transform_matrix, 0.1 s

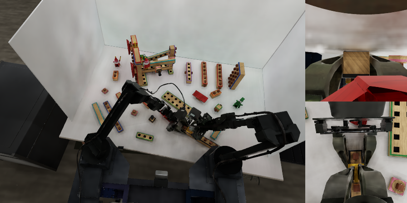R 186 -157 72, 24 44 -87, 85 -52 -3, 5. L 192 -142 14, -45 -74 -50, 87 -49 -5, 31. Camera -197 31 996, 50 3 -87, 7 -100 1
right matrix: 0.467 0.852 0.237 0.186 0.732 -0.523 0.437 -0.157 0.497 -0.031 -0.867 0.072; gripper: 0.005
left matrix: 0.210 0.870 -0.447 0.192 0.461 -0.491 -0.739 -0.142 -0.862 -0.050 -0.504 0.014; gripper: 0.031

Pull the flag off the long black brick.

right matrix: 0.464 0.844 0.269 0.194 0.710 -0.536 0.457 -0.152 0.530 -0.021 -0.848 0.089; gripper: 0.000
left matrix: 0.212 0.864 -0.456 0.185 0.487 -0.498 -0.717 -0.133 -0.847 -0.070 -0.527 -0.001; gripper: 0.000
